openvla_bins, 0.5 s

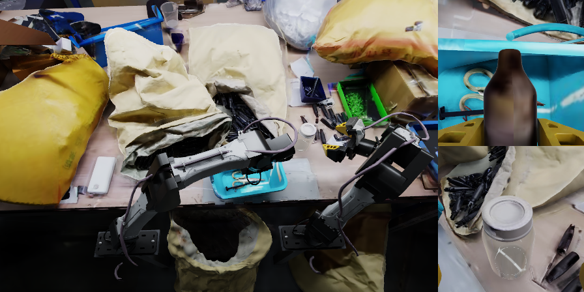R 399 -30 912, -72 -33 61, 63 -67 39, 93. L 110 60 875, 3 13 99, 98 -22 0, 33. Camera 926, -2 -50 -87

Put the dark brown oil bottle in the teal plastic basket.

128 128 128 128 128 128 254 140 124 128 128 131 131 0
